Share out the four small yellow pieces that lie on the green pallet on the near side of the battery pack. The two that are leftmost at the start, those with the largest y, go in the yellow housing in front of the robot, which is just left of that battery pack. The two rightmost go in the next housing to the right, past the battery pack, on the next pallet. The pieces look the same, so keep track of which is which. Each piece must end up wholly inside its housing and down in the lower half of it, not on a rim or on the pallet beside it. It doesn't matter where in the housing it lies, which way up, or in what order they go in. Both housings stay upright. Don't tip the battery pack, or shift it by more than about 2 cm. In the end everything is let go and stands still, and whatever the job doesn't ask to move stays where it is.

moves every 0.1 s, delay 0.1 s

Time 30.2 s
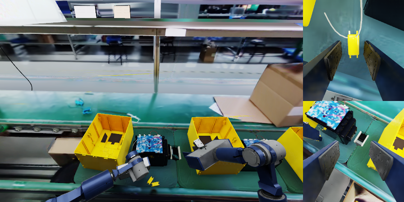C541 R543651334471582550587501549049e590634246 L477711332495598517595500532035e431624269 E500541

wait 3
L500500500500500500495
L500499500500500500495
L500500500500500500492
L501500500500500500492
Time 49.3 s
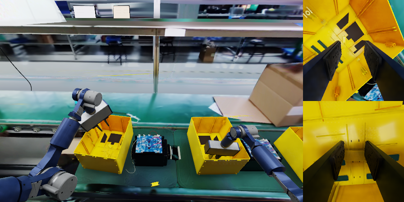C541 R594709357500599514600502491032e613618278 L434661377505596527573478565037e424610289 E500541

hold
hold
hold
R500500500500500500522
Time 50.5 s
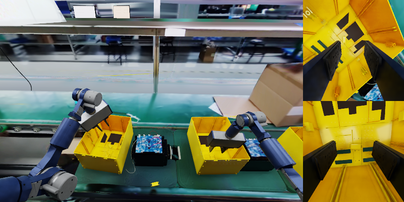C541 R593685357499599515600502491059e618615279 L434661377505596527573478565037e424610289 E500541

R475461488
R467466485501500501500
R465469483
R464471482
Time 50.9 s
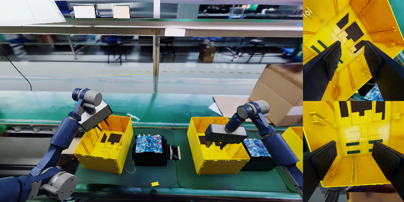C541 R582669352498599516599504490059e617614281 L434661377505596527573478565037e424610289 E500541

R463471483
R466473485
R470475486501499501500
R484487492
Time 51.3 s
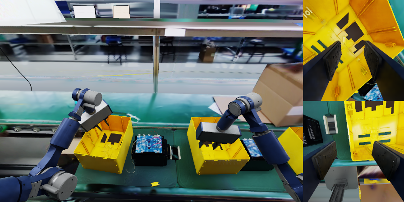C541 R565655344497599517599505491059e610614284 L434661377505596527573478565037e424610289 E500541

R496497498
hold
hold
R495506500e497501500
R481520498499502500500e489504498
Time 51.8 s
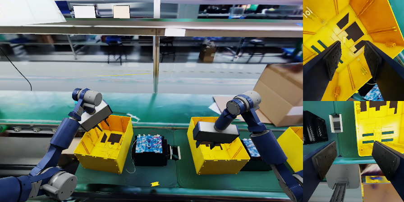C541 R563655344497598517599505491059e607614285 L434661377505596527573478565037e424610289 E500541

R463538495498504499500e478506497
R448552489498504498500e469508495
R439562482499502497500e464509492
R434564477502501497500e460508490
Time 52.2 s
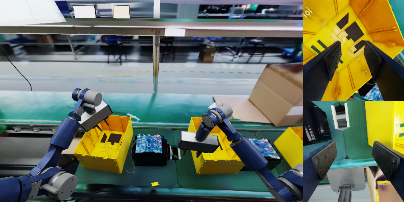C541 R546673341500599515599502485059e597617283 L434661377505596527573478565037e424610289 E500541

R434562472506498497500e460506489
R438555471508496497500e461504489
R444544473509494498500e463501489
R451533477510493500500e469500490
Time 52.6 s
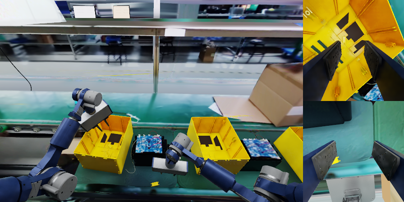C541 R516701328504596526599499489059e580619278 L434661377505596527573478565037e424610289 E500541

R463522484508494501500e477499493
R478511491505496500500e485499496
R492503497e494499498
hold
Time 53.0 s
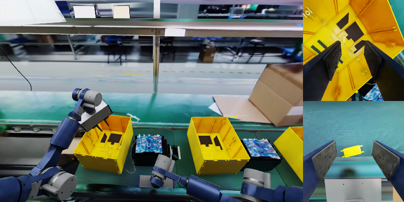C541 R506707323501594534600500495059e572619276 L434661377505596527573478565037e424610289 E500541

hold
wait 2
R500502500
R500504500500501501500
R499504499
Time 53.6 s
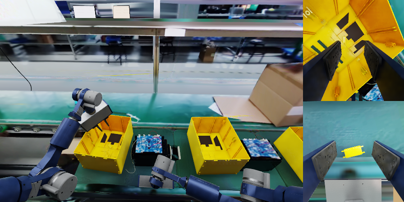C541 R506707323501594534600501495059e572619275 L434661377505596527573478565037e424610289 E500541

R499504499499501500500
R500505499
R500504500
R500504500
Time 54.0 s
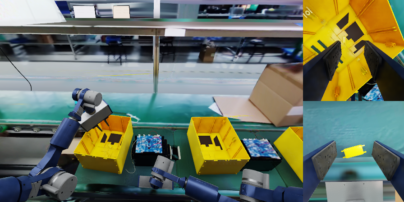C541 R506709323501594534600501493059e571619275 L434661377505596527573478565037e424610289 E500541

R500504500
R500503500
R500502500
R499502500
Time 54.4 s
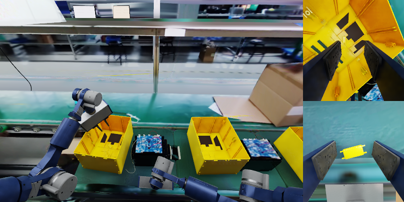C541 R506711323501594534600501493059e571619275 L434661377505596527573478565037e424610289 E500541

R500502500
R500500500
R500500500
hold
R500500499
hold
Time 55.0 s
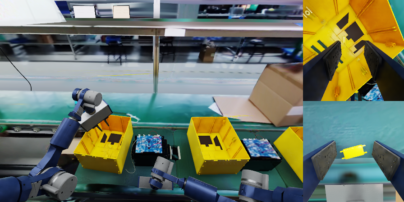C541 R506711323502594534600501493059e570619275 L434661377505596527573478565037e424610289 E500541

R500500500500500500495
R500500500500500500495
R500500500500500500492
R500500500500500500492
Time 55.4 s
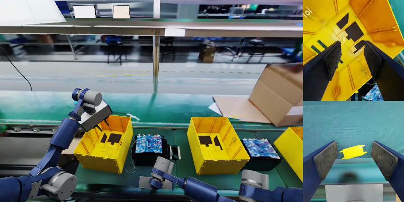C541 R506711323502594534600500493052e570619275 L434661377505596527573478565037e424610289 E500541

R499500500500500500492
R500499500500500500492
R500499500500500500492
R500500500500500500492
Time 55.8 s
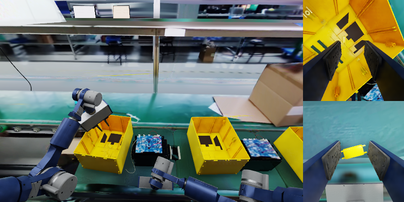C541 R506711323502594534600501493043e570619275 L434661377505596527573478565037e424610289 E500541

R500500500500500500492
R500500500500500500492
R500500500500500500492
R500500500500500500492
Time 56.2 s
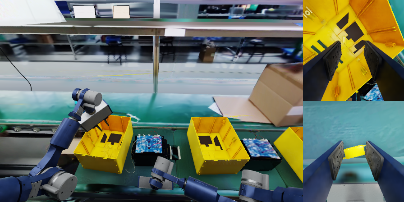C541 R506711323501594534600501493035e570619275 L434661377505596527573478565037e424610289 E500541

R500500500500500500495
R502491501500502500495
R504483502500503501506
R516472508499506502500
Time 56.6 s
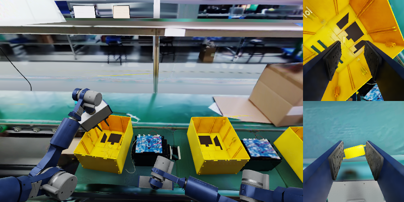C541 R506707323501594534600502491035e574619276 L434661377505596527573478565037e424610289 E500541

R528464513499510503500
R535465518500511504500
R539470519500510503500
R541471519500510503500
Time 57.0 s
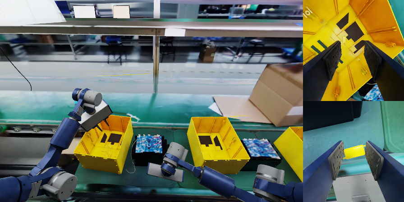C541 R518694328501595532597506478035e584618279 L434661377505596527573478565037e424610289 E500541

R539471519499511504500
R540472520499511503500
R540471521500511503500
R540470521500511504500
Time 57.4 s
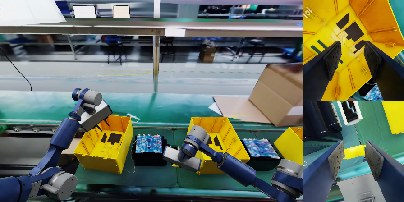C541 R535681337502595531592511462035e598616283 L434661377505596527573478565037e424610289 E500541

R540470520500511504500
R540471521500510503500
R539471520499509503500
R539470520499509503500
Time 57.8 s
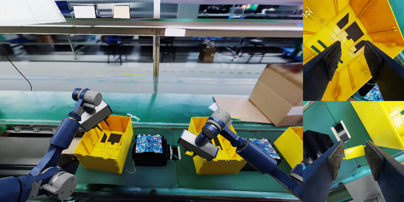C541 R552668346501595530584515448035e610611286 L434661377505596527573478565037e424610289 E500541

R539470521500508503500
R535473519500506502500
R532476516500505501500
R518487509500503501500
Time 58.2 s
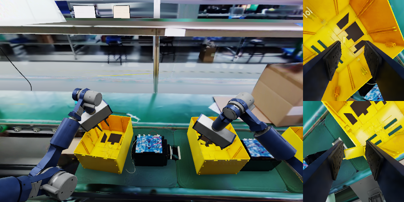C541 R569655355501596529577519439035e619605289 L434661377504596527573478565037e424610289 E500541

R505497502
hold
hold
hold
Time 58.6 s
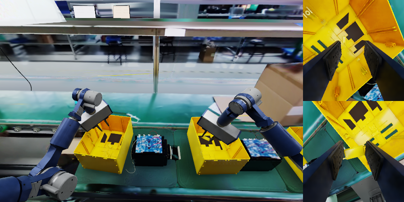C541 R571654356501595530576519438035e621604289 L434661377505596527573478565037e424610289 E500541

R500502506e497502500
R500506520502502503500e492506499
R504512535504505505500e487512497
R511522544504507505500e480516495
R519534545504508505500e476519493
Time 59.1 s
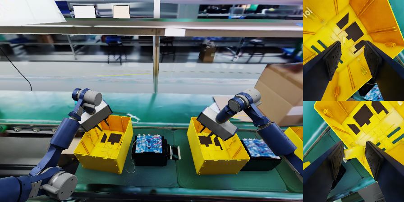C541 R573658367498594533572525435035e617607288 L434661377505596527573478565037e424610289 E500541

R528546538502508504500e474521490
R534560523499508502500e472520489
R534570506497507501500e473519487
R529572491496504500500e475517487
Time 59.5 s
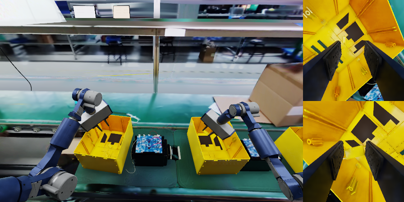C541 R586680381498594535563529428035e606615284 L434661377505596527573478565037e424610289 E500541

R521568480495502499500e479514488
R513554477495501499500e484509491
R506532484496501500500e490505495
R501512494e496501499
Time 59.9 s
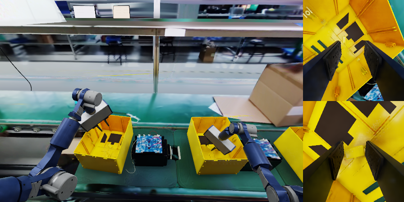C541 R594706373500596528562522424035e598620280 L434661377505596527573478565037e424610289 E500541

hold
hold
hold
hold
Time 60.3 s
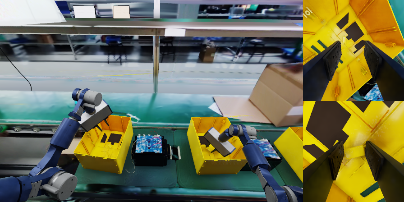C541 R594707372500596527561522424035e597621280 L434661377505596527573478565037e424610289 E500541

R500499500500500500522
R500499499500500500522
R500490499500500500506
R500479500
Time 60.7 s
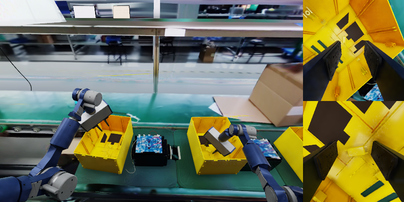C541 R594705372499596527562522424056e597621280 L434661377505596527573478565037e424610289 E500541

R500465500
R501455500
R500452499
R500450500
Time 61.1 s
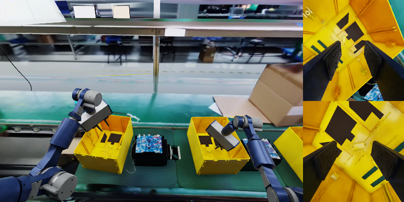C541 R594690372499596527561522424056e598621280 L434661377505596527573478565037e424610289 E500541

R500451500
R500451500
R500455500
R500459500
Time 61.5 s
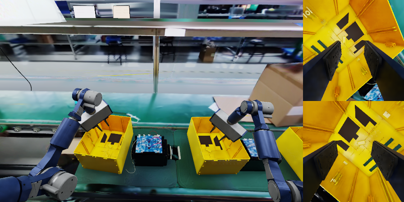C541 R594667372499596527562522424056e600617283 L434661377505596527573478565037e424610289 E500541

R500478500
R500495500
hold
hold
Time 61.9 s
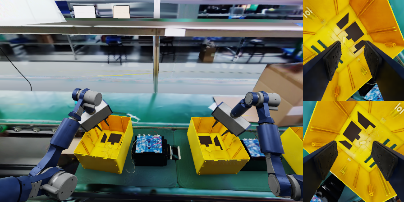C541 R594661373499596528562522425056e600615286 L434661377505596527573478565037e424610289 E500541

hold
hold
hold
hold
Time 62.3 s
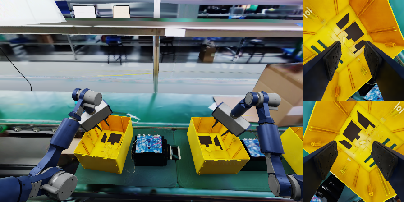C541 R594661373499596528562522424056e600615286 L434661377505596527573478565037e424610289 E500541

hold
hold
hold
hold
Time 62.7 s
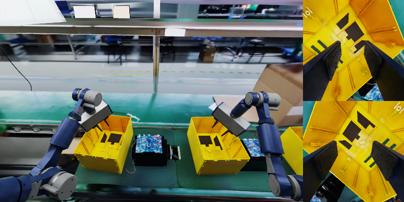C541 R594661373499596528562522424056e600615286 L434661377505596527573478565037e424610289 E500541

hold
hold
hold
hold
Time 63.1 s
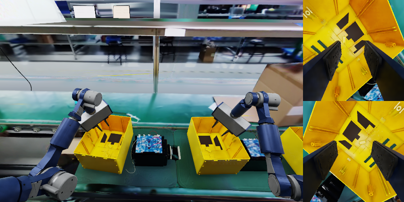C541 R594661373499596528562522424056e600615286 L434661377505596527573478565037e424610289 E500541

done
